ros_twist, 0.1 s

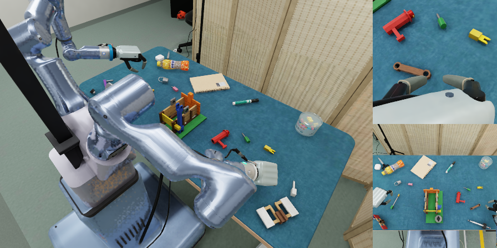R 374 -414 68, 46 55 -70, 68 -72 -13, 24, tips -6 73 133, -4 120 140, -12 86 85, -30 85 81, -49 91 78. L 381 278 184, 16 -33 -93, 91 -31 27, 20, tips -8 73 133, -6 118 140, 5 86 86, 23 87 81, 41 93 79. Camera -130 -521 780, 49 47 -73, 68 -73 0

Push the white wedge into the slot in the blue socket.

right_twist: {linear: {x: 0.010, y: -0.061, z: 0.004}, angular: {x: -0.12, y: -0.01, z: -0.17}}
right_gripper: {position: 0.029}
right_thumb: {thumb_x: 0.000, thumb_y: 0.000, thumb_z: 0.000}
right_index: {index_x: 0.000, index_y: 0.000, index_z: 0.000}
right_middle: {middle_x: 0.000, middle_y: 0.000, middle_z: 0.000}
right_ring: {ring_x: 0.000, ring_y: 0.000, ring_z: 0.000}
right_little: {little_x: 0.000, little_y: 0.000, little_z: 0.000}
left_twist: {linear: {x: 0.000, y: 0.000, z: 0.000}, angular: {x: 0.00, y: 0.00, z: 0.00}}
left_gripper: {position: 0.023}
left_thumb: {thumb_x: 0.000, thumb_y: 0.000, thumb_z: 0.000}
left_index: {index_x: 0.000, index_y: 0.000, index_z: 0.000}
left_middle: {middle_x: 0.000, middle_y: 0.000, middle_z: 0.000}
left_ring: {ring_x: 0.000, ring_y: 0.000, ring_z: 0.000}
left_little: {little_x: 0.000, little_y: 0.000, little_z: 0.000}
